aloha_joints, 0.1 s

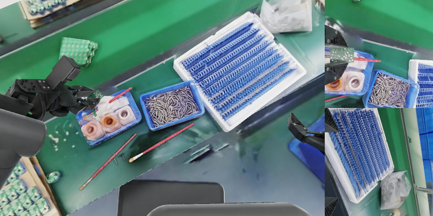R joints 26 -11 -32 -155 -3 72 41, 369 -337 222, 78 20 -59, 24 -97 -1, 108. L joints 7 50 5 -140 3 79 -58, 371 286 169, 35 -37 -86, -72 -69 0, 29. Camera 161 56 854, 27 2 -96, 8 -100 0
[0.124, 0.881, 0.087, -2.441, 0.047, 1.373, -1.012, 0.27, 0.453, -0.189, -0.558, -2.710, -0.048, 1.249, 0.720, 1.00]

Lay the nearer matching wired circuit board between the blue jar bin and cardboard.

[0.257, 0.880, 0.215, -2.453, 0.046, 1.322, -1.041, 0.00, 0.453, -0.189, -0.558, -2.710, -0.048, 1.249, 0.720, 1.00]
